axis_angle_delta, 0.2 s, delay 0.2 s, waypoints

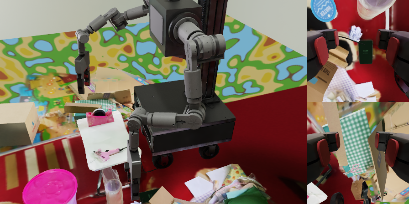R 593 -554 272, 6 -4 -100, -43 -90 0, 105. L 411 408 168, 5 -1 -100, -11 -99 0, 106. Base. Camera 569 1415 1435, -22 -80 -56, -96 26 0

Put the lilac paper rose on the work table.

right position: 0.0 0.0 0.0; rotation: 0.08 -0.77 -0.64 0.4; gripper: 10.6
left position: -0.5 0.4 -1.4
base: 0.0 0.0 0.1
